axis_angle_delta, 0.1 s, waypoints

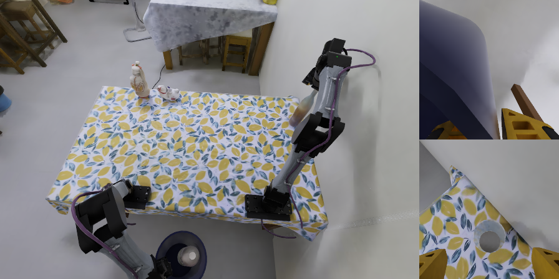R 455 -489 279, 44 -39 -81, -65 -76 0, 66. L -275 125 -54, -6 12 -99, -45 88 13, 11. Camera -191 -48 842, 51 2 -86, 7 -100 2

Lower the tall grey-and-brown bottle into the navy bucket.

right position: -0.3 -0.1 0.7; rotation: -0.39 -0.86 -0.32 1.1; gripper: 6.6
left position: 0.5 -0.5 0.0; rotation: -0.64 -0.76 0.13 2.4; gripper: 0.0
